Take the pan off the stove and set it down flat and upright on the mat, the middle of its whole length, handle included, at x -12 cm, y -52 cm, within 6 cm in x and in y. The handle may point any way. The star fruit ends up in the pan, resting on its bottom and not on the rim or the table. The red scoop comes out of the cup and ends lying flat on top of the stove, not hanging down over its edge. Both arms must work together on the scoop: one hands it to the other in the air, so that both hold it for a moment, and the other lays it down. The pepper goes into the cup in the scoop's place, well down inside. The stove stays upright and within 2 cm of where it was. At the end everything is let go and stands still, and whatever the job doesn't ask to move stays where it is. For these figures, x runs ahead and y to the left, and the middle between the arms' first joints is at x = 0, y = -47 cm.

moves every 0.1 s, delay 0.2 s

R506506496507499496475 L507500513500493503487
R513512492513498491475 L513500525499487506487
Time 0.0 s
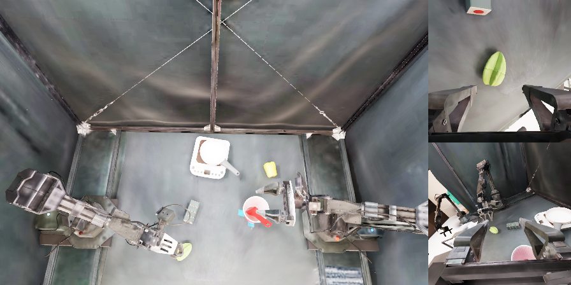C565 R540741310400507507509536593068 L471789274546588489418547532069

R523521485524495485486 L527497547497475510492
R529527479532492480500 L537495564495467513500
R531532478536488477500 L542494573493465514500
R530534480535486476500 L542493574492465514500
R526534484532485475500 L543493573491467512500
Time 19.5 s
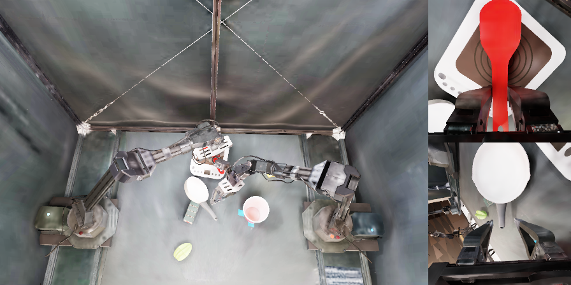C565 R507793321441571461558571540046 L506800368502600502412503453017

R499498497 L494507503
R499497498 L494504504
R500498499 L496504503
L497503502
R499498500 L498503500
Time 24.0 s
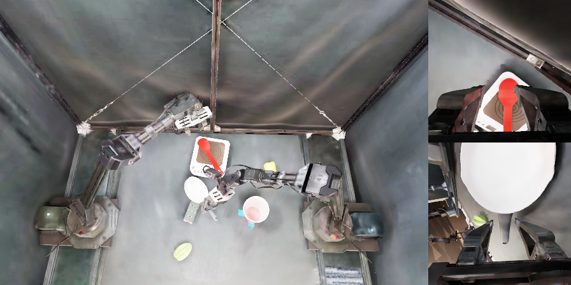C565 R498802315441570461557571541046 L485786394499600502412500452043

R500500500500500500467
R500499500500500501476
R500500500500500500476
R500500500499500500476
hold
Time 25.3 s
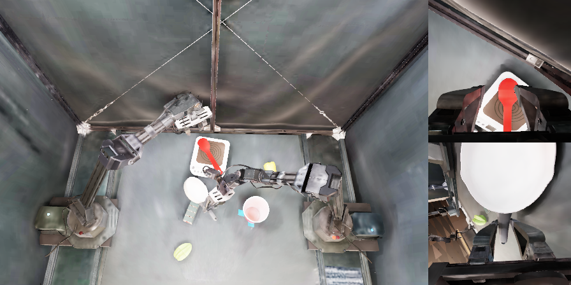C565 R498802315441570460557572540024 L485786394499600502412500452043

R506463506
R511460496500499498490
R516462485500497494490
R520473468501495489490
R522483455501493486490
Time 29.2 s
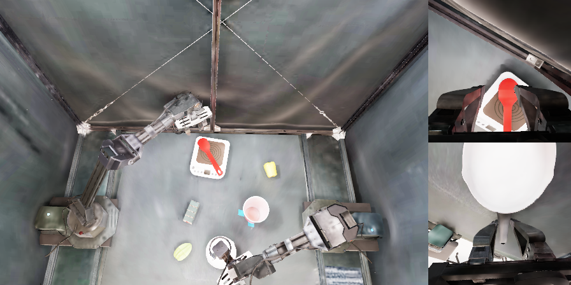C565 R527807257500600500577500564025 L485786394499600502412500452043

R506505503
R506504503
R506503503
R504502502
R503501501
R502501501
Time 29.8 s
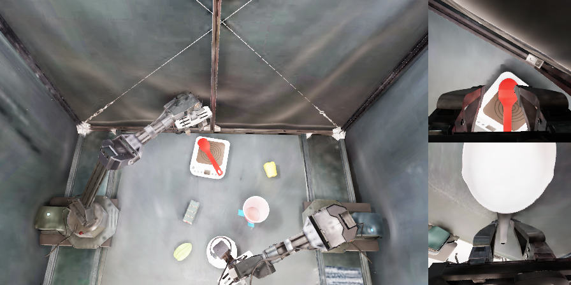C565 R528808258501600501577499564025 L485786394499600502412500452043

hold
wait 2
R500500500500500500540
R500500500500500500540
R500500500500500500537
R500500500500500500517
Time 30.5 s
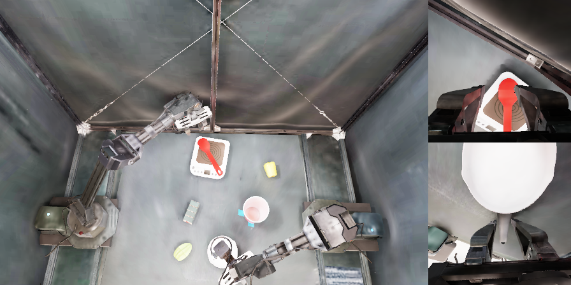C565 R529808258501600501577498564051 L485786394499600502412500452043

hold
hold
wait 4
R500488500
R499476500
R487464503500510500500
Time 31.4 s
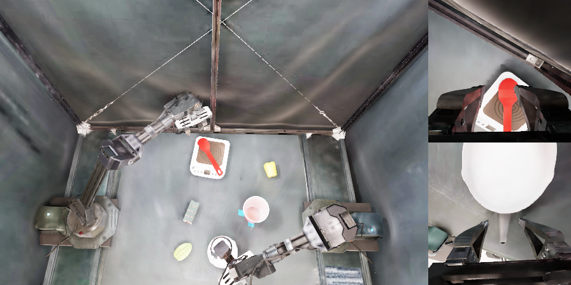C565 R529808258502600501577498564067 L485786394499600502412500452043

R471455505500521501500
R455465511501533501500
R445478516502540501500
R442490518503543500500
R441493518502544501500
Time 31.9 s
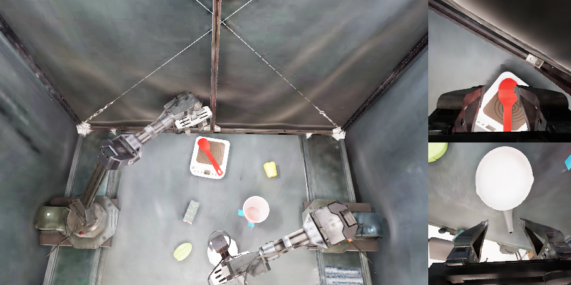C565 R518796261504600502594496533067 L485786394499600502412500452043

R441493518502543502500
R440493519502544503500
R440492519501543505500
R439491520501543507500
R449490517500535507500
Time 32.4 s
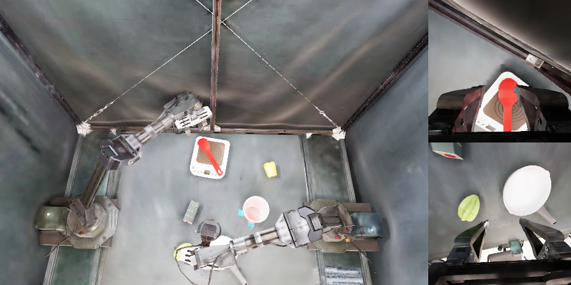C565 R494795268503600503594498465068 L485786394499600502412500452043

R461492514500527506500
R476491508499515505500
R488492504500506503500
R494493503
R496492503
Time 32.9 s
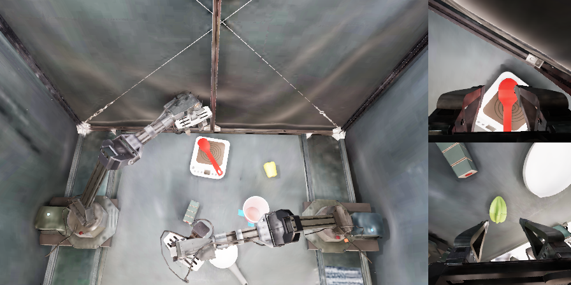C565 R480794272498600503575503434068 L485786394499600502412500452043

R496492502
R497492502
R498494502
R498496504
R498496502
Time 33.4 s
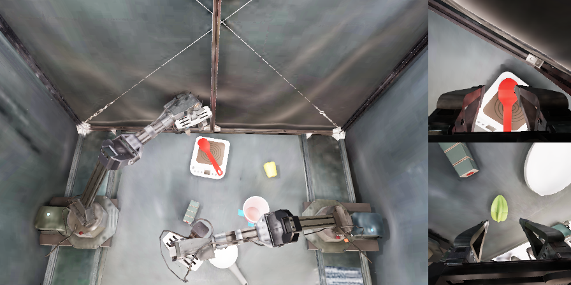C565 R479794272498600503574504433068 L485786394499600502412500452043

R498495501
R499497500
hold
hold
hold
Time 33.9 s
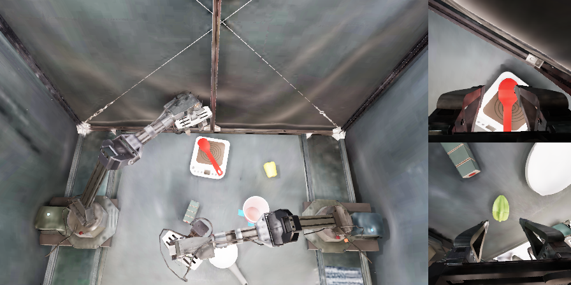C565 R479793273497600503574504433068 L485786394499600502412500452043

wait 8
R499509501499500501500
R498518501498501501500
R498530503498502501500
R498536504
R499534504
R501531505
R504526503499501497500
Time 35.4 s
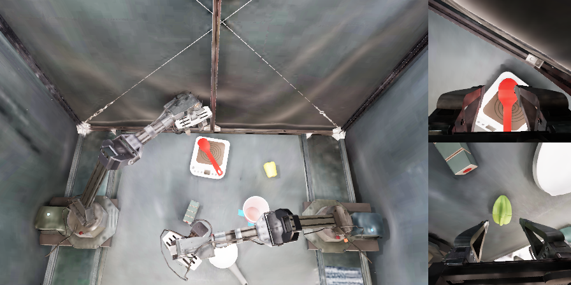C565 R476801273493600501573506432068 L485786394499600502412500452043

R503519504500501497500
R504515503500501497500
R504514504500501497500
R503512503
R503512503
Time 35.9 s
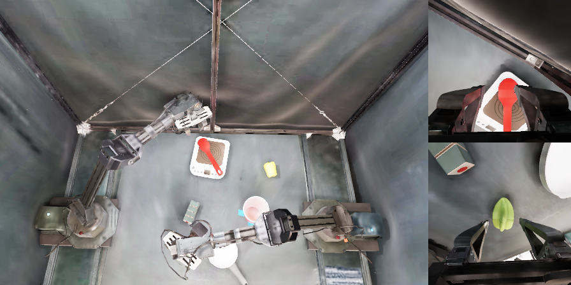C565 R477804273494600500573505432068 L485786394499600502412500452043

R503510503
R503507501
R502503501
R501502500
hold
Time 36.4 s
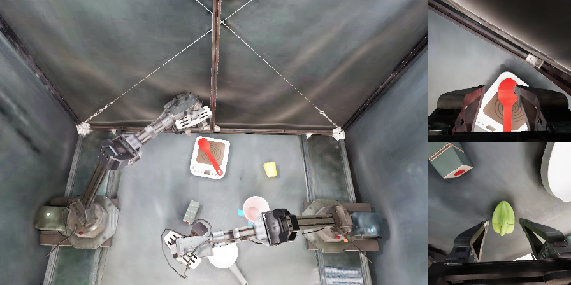C565 R477807274496600500572503431068 L485786394499600502412500452043

hold
hold
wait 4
R499499500500500500460
R500499500500500500460
R499498500500500501460
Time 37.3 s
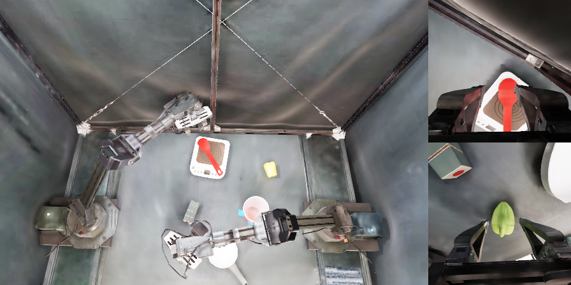C565 R478808274496600500572503431055 L485786394499600502412500452043

R499497500500500501460
R499498500500500500460
R499498500500500500460
hold
R498498499
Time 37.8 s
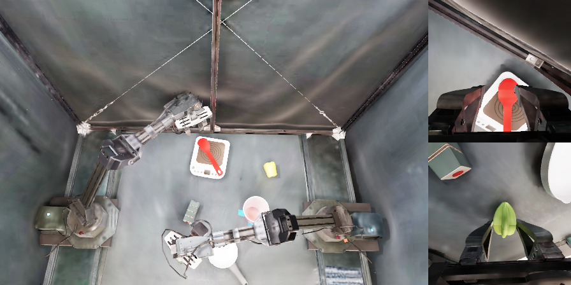C565 R478807274496600500572503431041 L485786394499600502412500452043

R499498499
R499498500
R499489499
R499481500
R506466500500496500490
R512452500500492501490
R530452500500480502490
R547462501500471501490
R560481499500465500490
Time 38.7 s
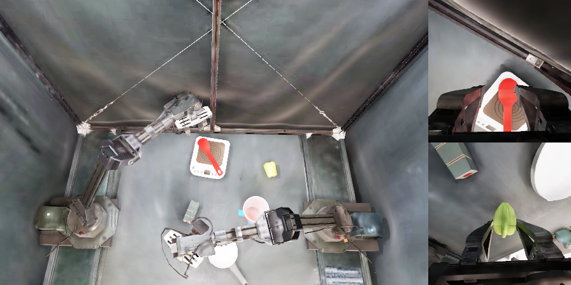C565 R482795274497600500580503440041 L485786394499600502412500452043

R565495498499465500490
R566507497500466500490
R564512496500466500490
R548524496500476500490
R534535496500485500490
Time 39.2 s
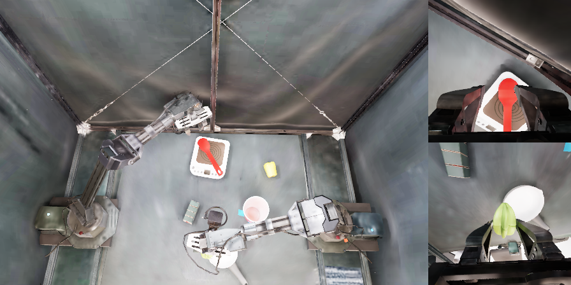C565 R507792276496600498599504489041 L485786394499600502412500452043

R519535497500493499490
R511531497500496499490
R508524497
R508520498
R509514497501499497490
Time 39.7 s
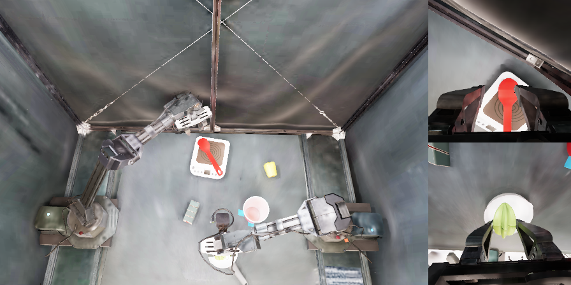C565 R513802275494600497600506501041 L485786394499600502412500452043

R509512497501499497490
R508511498501499497490
R508510498
R508510498
R508509497
